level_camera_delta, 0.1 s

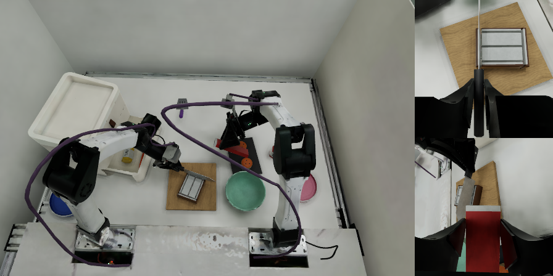R 72 825 423, -89 41 -22, 10 62 77, 50. L -95 881 343, 79 53 -30, -36 0 -93, 14. Camera 963, 2 88 47, 100 -2 0

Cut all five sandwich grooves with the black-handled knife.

R500500500500500500485 L499501499500500501486
